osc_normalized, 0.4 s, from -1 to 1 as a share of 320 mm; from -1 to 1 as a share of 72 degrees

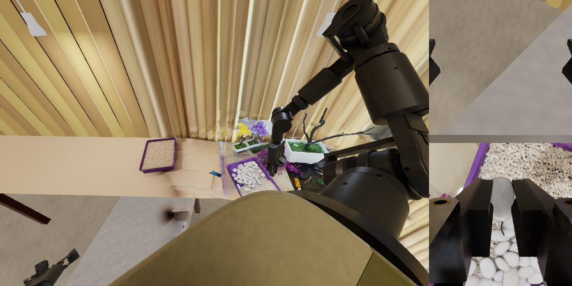R 311 -561 165, -16 -9 -98, -14 99 -7, 12. L 593 425 8, 73 4 -69, 3 -100 -2, 77. Base. Head -34 41. Camera 103 -34 795, 61 -43 -67, -58 -82 0

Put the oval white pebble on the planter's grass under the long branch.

[0.018, 0.050, -0.054, 0.009, 0.023, 0.001, 0.78, 0.000, 0.000, 0.000, 0.000, 0.000, 0.000, -1.00, 0.000, 0.000, 0.000, 0.000, 0.000]
